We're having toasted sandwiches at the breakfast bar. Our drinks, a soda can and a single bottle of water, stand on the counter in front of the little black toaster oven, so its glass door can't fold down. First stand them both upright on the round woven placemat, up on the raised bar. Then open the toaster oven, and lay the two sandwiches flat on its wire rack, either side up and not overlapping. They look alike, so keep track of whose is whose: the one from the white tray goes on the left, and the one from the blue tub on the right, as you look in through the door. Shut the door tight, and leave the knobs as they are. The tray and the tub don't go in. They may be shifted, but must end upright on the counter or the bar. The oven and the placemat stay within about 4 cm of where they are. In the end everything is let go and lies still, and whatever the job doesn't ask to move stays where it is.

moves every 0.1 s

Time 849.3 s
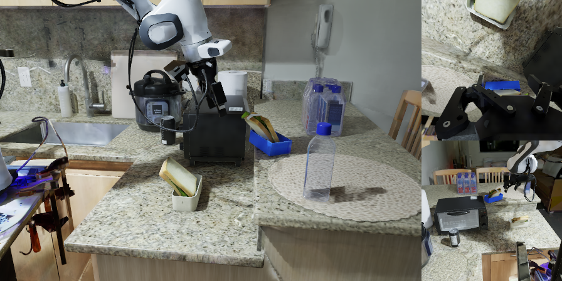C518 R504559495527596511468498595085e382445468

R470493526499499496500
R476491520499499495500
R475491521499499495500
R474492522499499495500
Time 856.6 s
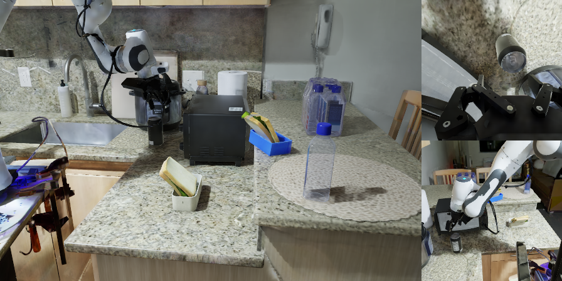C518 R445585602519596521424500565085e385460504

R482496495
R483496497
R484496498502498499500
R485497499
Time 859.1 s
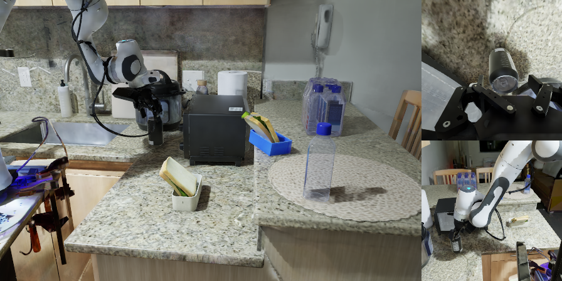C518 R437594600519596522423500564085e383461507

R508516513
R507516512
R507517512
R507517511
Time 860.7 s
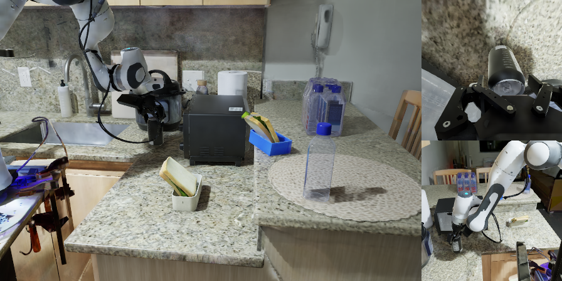C518 R440601604519596523423500564085e386468511

R499497499
R498498499
R498498498
R498498498
R498498498
R499498498
R499498498
R499498498
R499498498500499501460
R499498498500499501460
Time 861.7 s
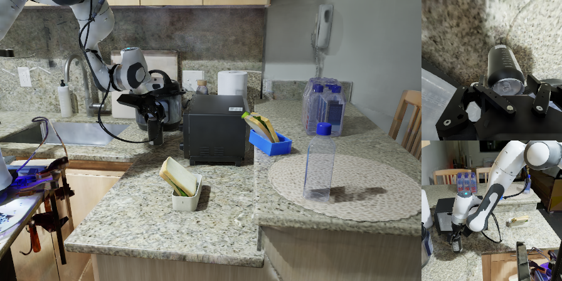C518 R440601604519595523423500564077e386468511

R499498498499499501460
R499499497499499500460
R499500497499499500460
R499500497499499500460
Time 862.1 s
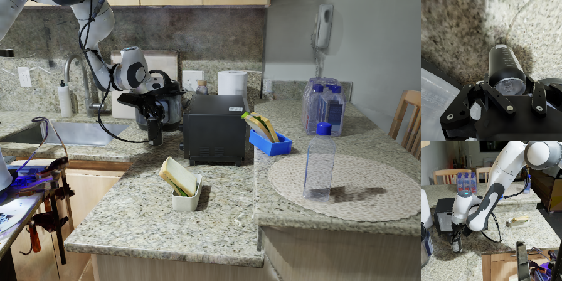C518 R440601604519595523423500564067e387467511

R499500497499499500460
R499500498
hold
hold
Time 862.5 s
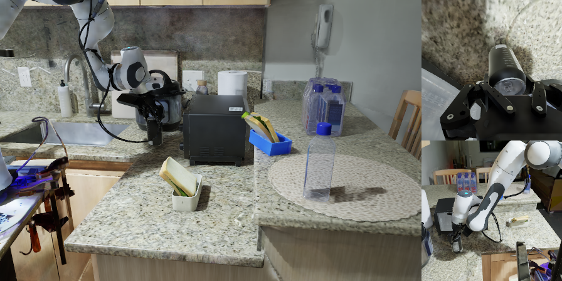C518 R439601604519596523422500563067e386467510

hold
R500486500
R500472500
R501451499
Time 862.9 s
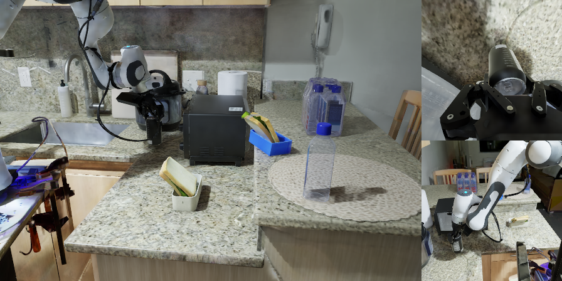C518 R439599603518596521422501563067e386465509

R503433499
R505430488502503500490
R507433476502505500490
R508449464502507500490
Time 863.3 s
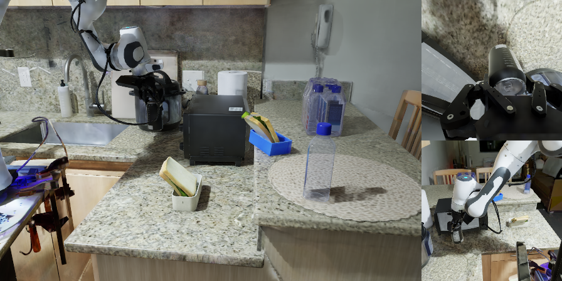C518 R441581599519596521423501564067e382456501

R509463457501508500490
R508473455502508501490
R505482470502506501490
R505481472503506501490
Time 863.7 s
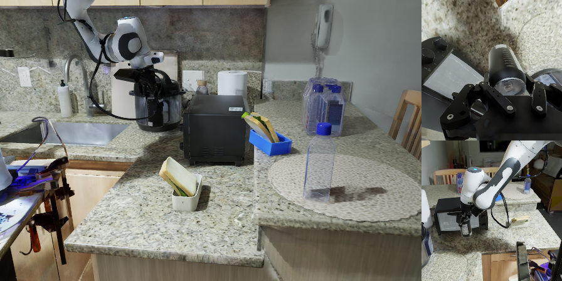C518 R444574586520596518428502569067e377449493

R507479472503506500490
R510476468504507500490
R509478476504506499490
R510476474504506499490
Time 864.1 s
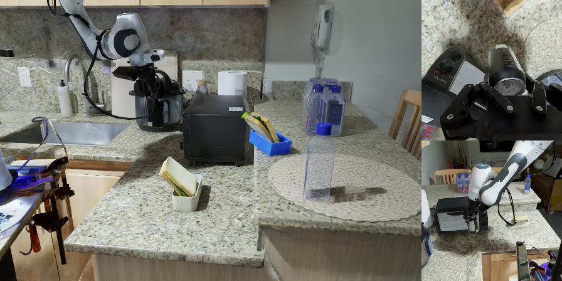C518 R446571575521596516432502573067e374445487

R510475473504507499490
R512474469504508499490
R510477477504506499490
R511476475504506499490
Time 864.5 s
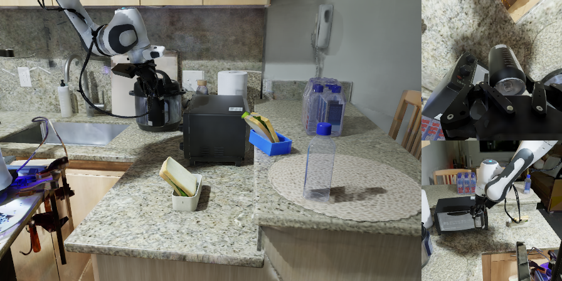C518 R449567564522596515436502577067e369441482

R512475473504507499490
R514474468504508499490
R512476476504506499490
R515476474504506499490
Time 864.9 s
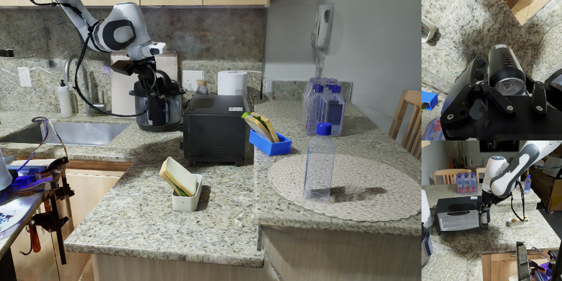C518 R451564554522596515441502580067e365439478

R518477473503506498490
R522476468503507498490
R520479476503506498490
R523480476504506499490
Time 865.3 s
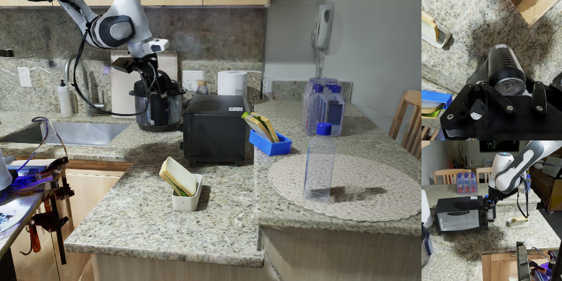C518 R455561543523596513445502583067e361437475

R526480476504507499490
R530480472504507498490
R526482479503506498490
R529484479503506498490
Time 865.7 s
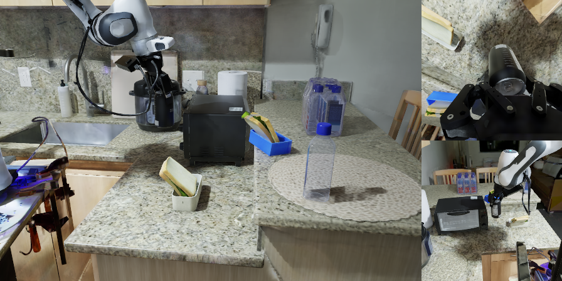C518 R461558534524596512450502586067e360437473

R532485479504506498490
R537485476504506498490
R533485484504505498490
R538486485503505498490
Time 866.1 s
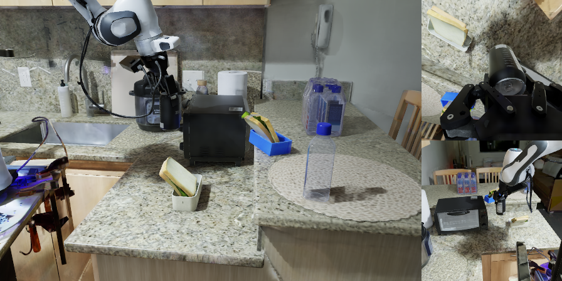C518 R467558524525596510454502589067e361437471

R543488486503505499490
R549490484504505499490
R544492490504504499490
R548495490504504499490
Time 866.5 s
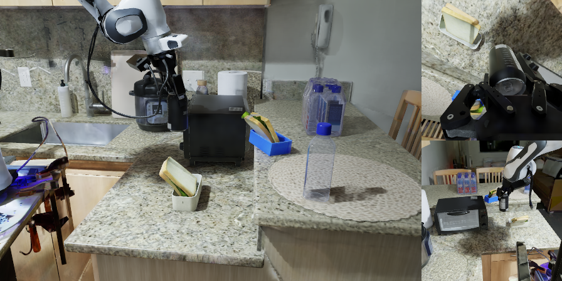C518 R474556516525596510457502590067e364437471

R550497489503504499490
R555497487503505498490
R548496491503504498490
R550497489503504498490
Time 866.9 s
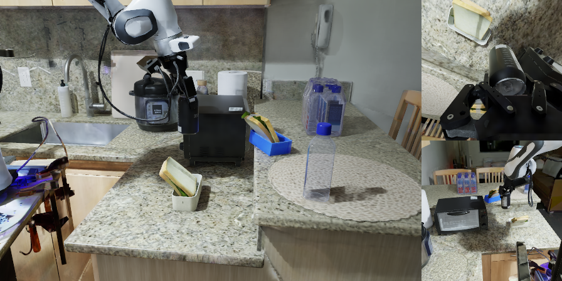C518 R483557510526596509461502592067e369439470

R551497488503504499490
R556497484503505499490
R549497490503504498490
R551498488503504498490
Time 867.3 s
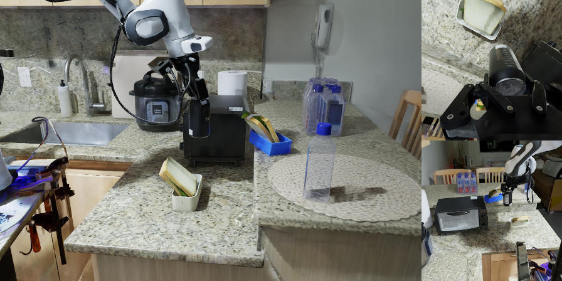C518 R493557503526596508464502593067e375441470

R552499487504504498490
R556498484504505498490
R549498488503504498490
R551498487503504498490
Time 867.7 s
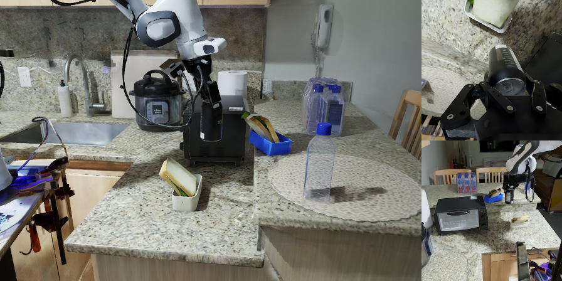C518 R502558496526596507467502594067e381444469

R552499486503504498490
R557499483503505498490
R549499487503504498490
R551500486502504498490
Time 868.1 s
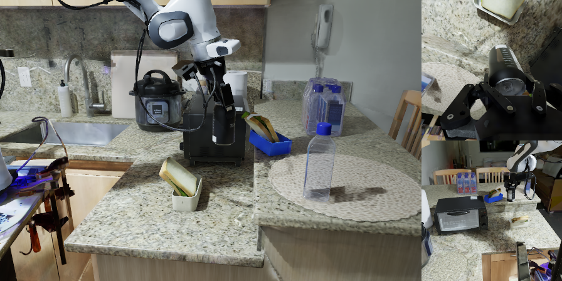C518 R511559490526596506471502596067e388448468

R553500485502504498490
R557500482503505498490
R550499487503504498490
R552500485503504497490
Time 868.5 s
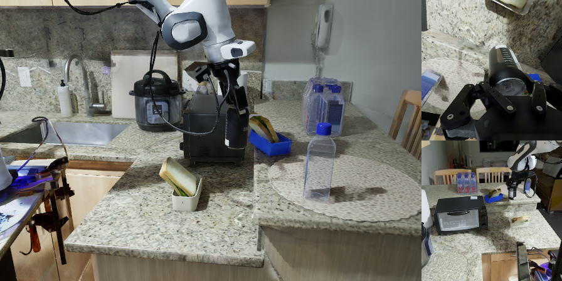C518 R520559483526596506474501597067e394452467

R553501484502504497490
R557501481502505497490
R549501487502504498490
R551501485502504498490
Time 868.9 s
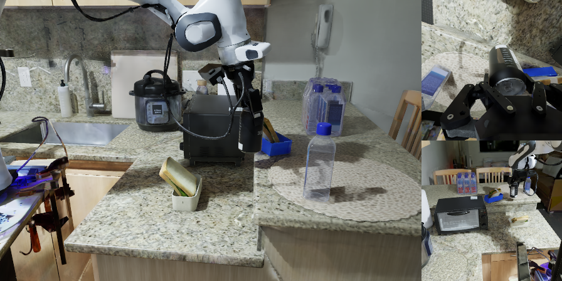C518 R529560476526596504478502598067e400458465

R553502484502504497490
R558501481502504497490
R550501486502503497490
R552503485502504497490
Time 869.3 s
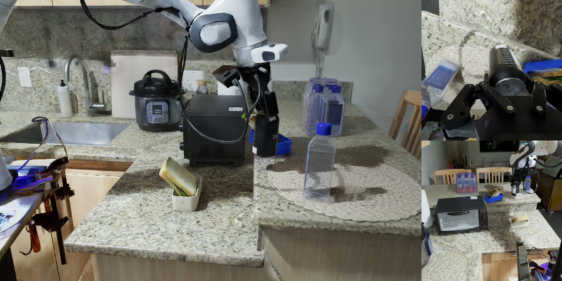C518 R539560469526596503481502598067e407465463

R553504485502504497490
R551504486502504497490
R547510488503503497490
R541516492503503497490
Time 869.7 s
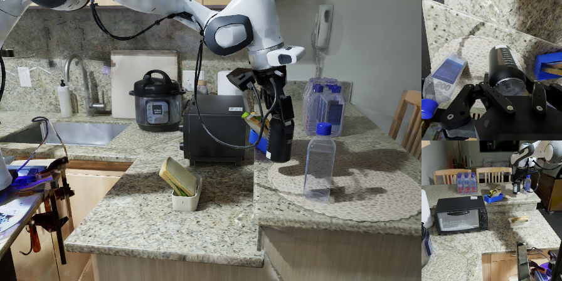C518 R547562463526597503484502599067e413473461

R535518495502502497490
R530515499502501496490
R525513502502500496490
R522510504502500496490
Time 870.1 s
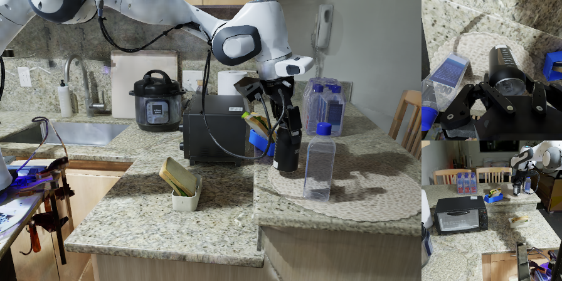C518 R551567460526597503485501599067e416480460

R520509504502500497490
R519508504502500497490
R518507504502500497490
R516508505502500496490
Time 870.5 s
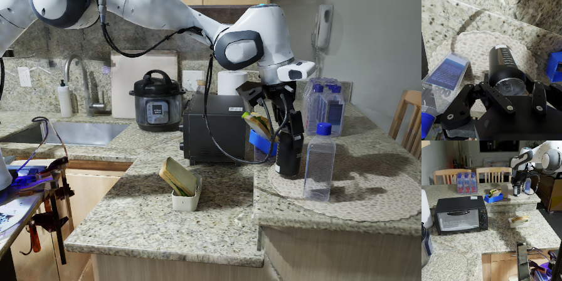C518 R552570460526597503486501599067e417483460

R515508505502500496490
R515506506502500496490
R515504506502500496490
R515504506502500496490
R515504506502500496490
R515504506502500496490
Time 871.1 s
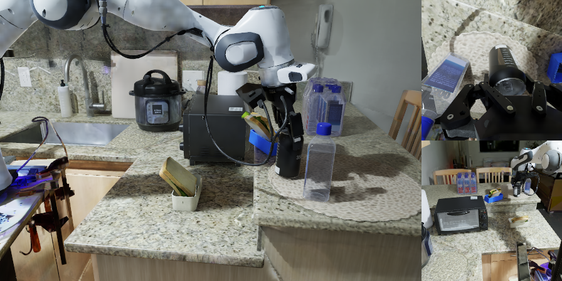C518 R552570460526597503486501599067e418484460

R515504506502500496490
R514504505501500496490
R511504504
R507504503
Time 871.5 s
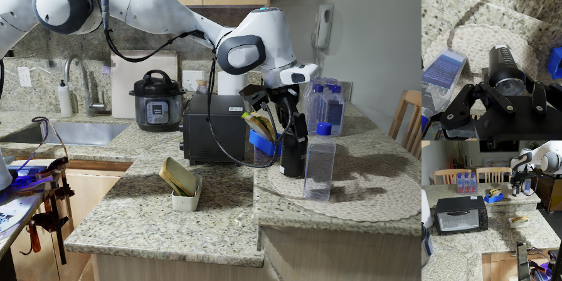C518 R556570461529596504486500599067e419486460

R503504501
R500504500
R498504499
R497504499
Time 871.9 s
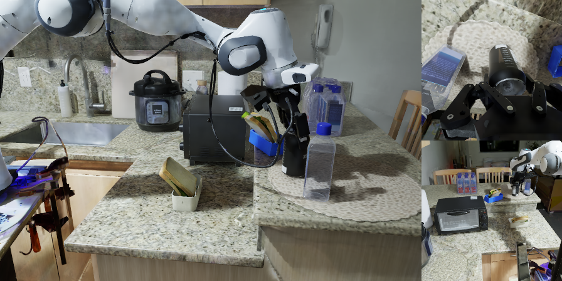C518 R557570461530595504485500599067e419487461

R497504499
R497504499
R497504499
R497504499
R497504499
R497504499
R497503499500500501519
R497503499500500501519
R493490498500500501519
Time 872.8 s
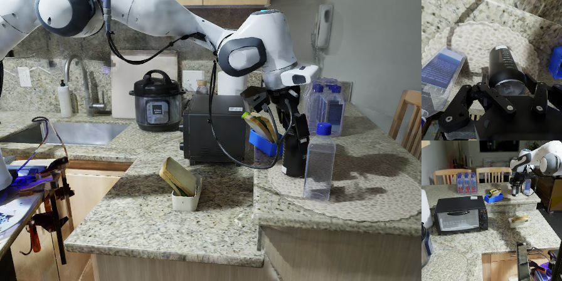C518 R556572461529596504486500599077e419487461

R491473498500500501512
R486454504500499499500
R479442509
R468448521499496499500
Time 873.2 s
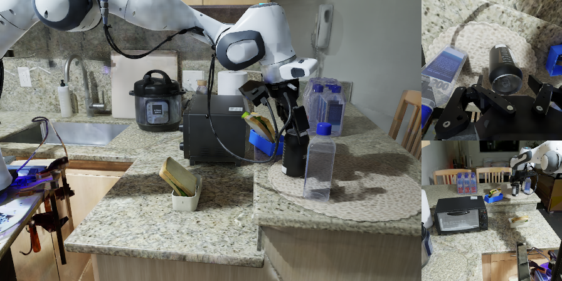C518 R555566462530595504485501599086e417483461

R461459531498494500500
R460472532497494500500
R458481534496494500500
R458485533495493499500
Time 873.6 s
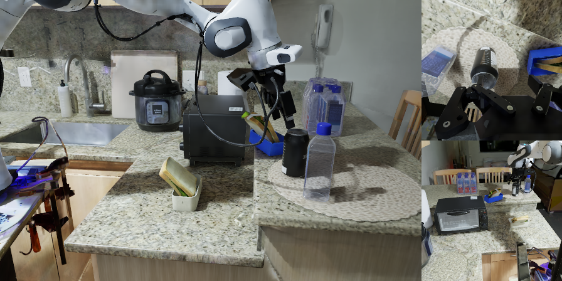C518 R548561472530595504480502598086e411472465

R457485534495493498500
R463484525496495498500
R463482526496495498500
R462481527496495498500
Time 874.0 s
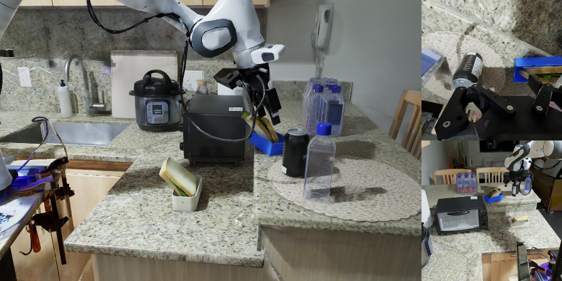C518 R540561482531595504473505596086e406465468

R460481532495494498500
R466482527496496498500
R465482529496496498500
R464482530496496498500
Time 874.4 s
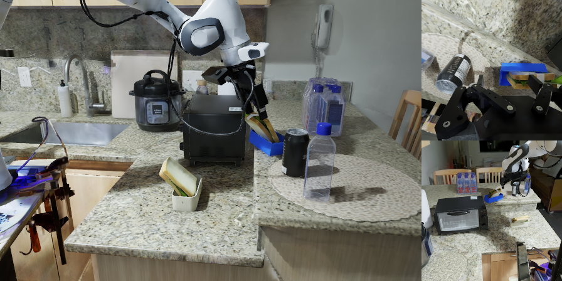C518 R532561491532595503468508594086e401460471

R462482533496495497500
R468482526496496497500
R467482527496496497500
R466482528496495497500
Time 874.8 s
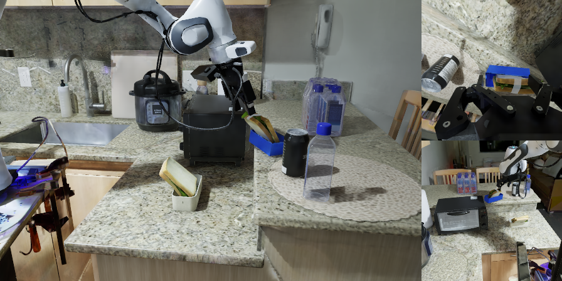C518 R525560501533594502462511592086e397456474

R464482532496495497500
R470482526497496497500
R469482527496496497500
R468482528496496497500
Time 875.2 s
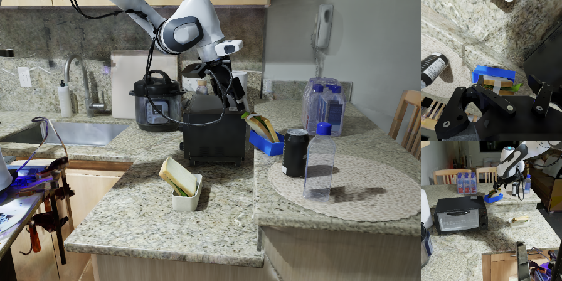C518 R517560510534594501457514589086e392452477

R465482532496495496500
R471482526497496497500
R470482527497496496500
R470482527496495496500
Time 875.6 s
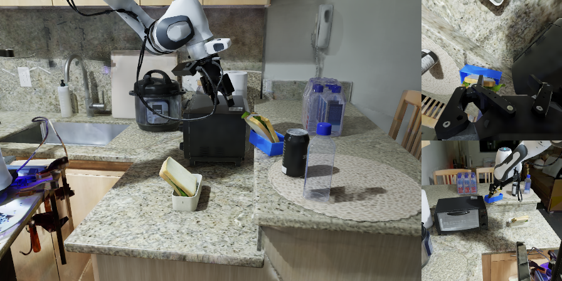C518 R510560520535594501453517586086e388450479

R467482531496495496500
R472483526497496497500
R471482527497496496500
R471482527497495496500
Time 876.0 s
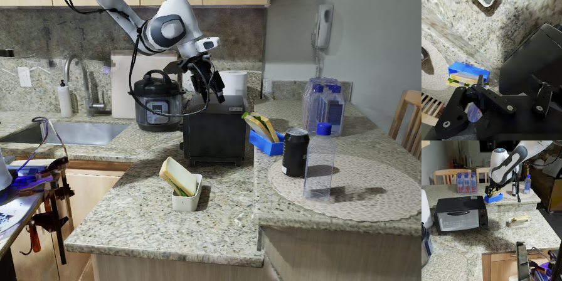C518 R503559529536593500448520583086e385448481

R468482531496495495500
R473483525497496496500
R472483527497496496500
R472484528496495495500
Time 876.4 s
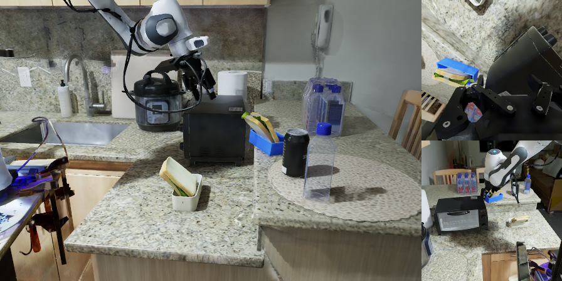C518 R495559539538593500444523579086e381447484

R470484531495494495500
R474484525496495496500
R474485526494495495500
R475486526492494494500
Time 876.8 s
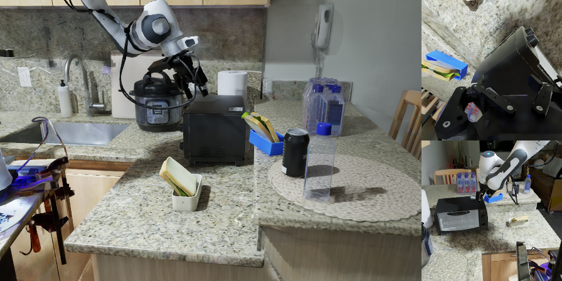C518 R488559549541591499439528574086e379447486

R472487530490493493500
R477486524492495494500
R479488526491494493500
R482489528489493492500
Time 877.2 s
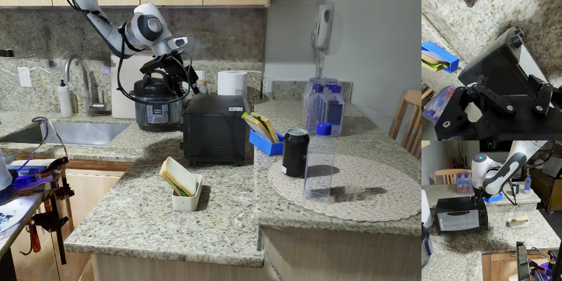C518 R480560558544590495434536566086e377447490

R484490530488492491500
R485492537486491489500
R487494541484489488500
R493494535487492489500
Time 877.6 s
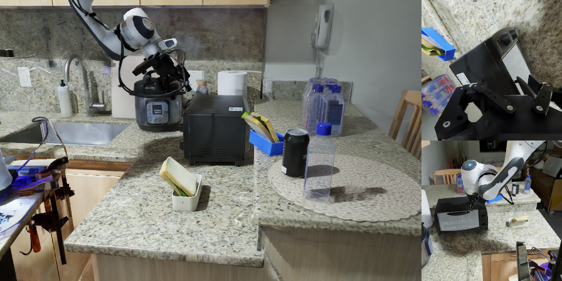C518 R473562568551585489429549552086e375448495

R495496537486491488500
R496496538485490486500
R501494530488492488500
R498495535488492487500
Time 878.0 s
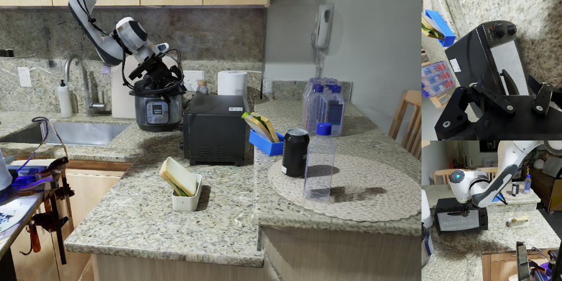C518 R468565577559579483429560535086e374453502

R498494538486490486500
R501491531489493488500
R500493535488492488500
R501494536488491487500
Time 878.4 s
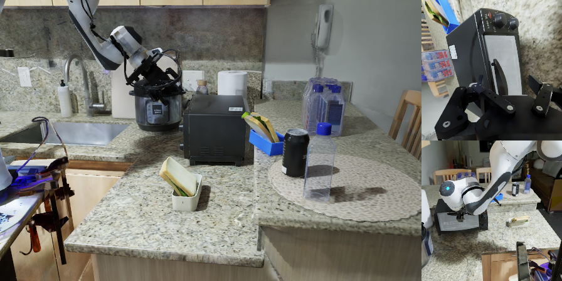C518 R465568585566572479431569520086e374457509

R504492530490492489500
R509496527491493490500
R516498523492493491500
R519496519493494491500
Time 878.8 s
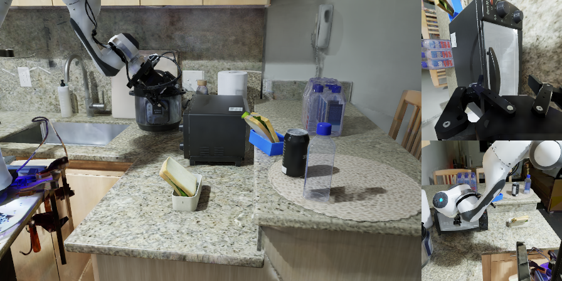C518 R465572591572566478434575508086e374463515

R521495513495496493500
R520492510497498494500
R519489508499499494500
R518488508499499494500
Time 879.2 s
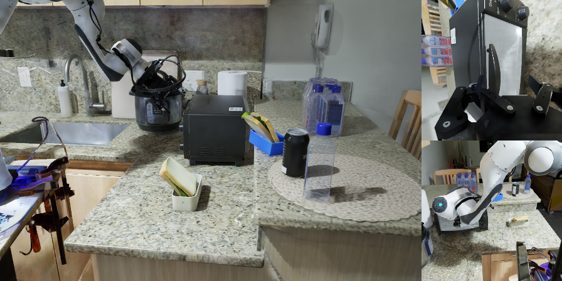C518 R468576592574564477435576504086e375467518

R516488508500499495500
R515488508500499495500
R515489508500499496500
R514488508501498496500
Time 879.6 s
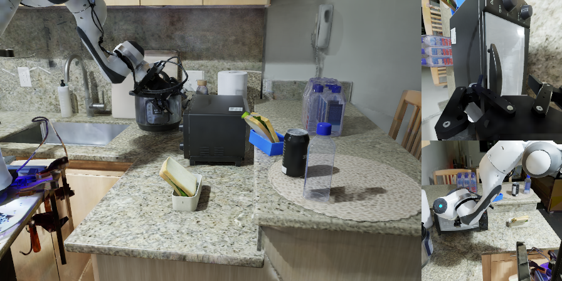C518 R471577591574563477436577504086e376468519

R512487508501498496500
R510485509501498496500
R509485510501498497500
R508484510502499497500
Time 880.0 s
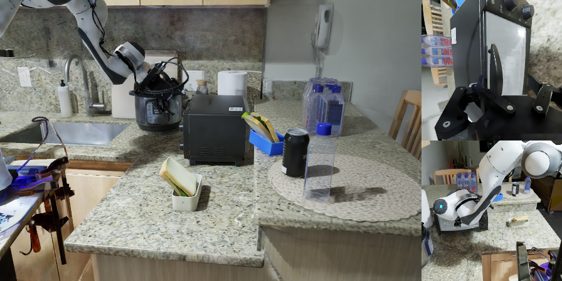C518 R472577591575562476436577503086e377469519

R508484510502499497500
R507487508501499497500
R503491504
R500496501
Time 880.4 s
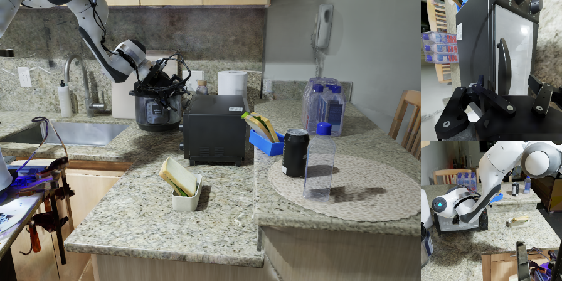C518 R474574594577561479438579503086e377469519

R499499499
R498499498
R499499498
hold
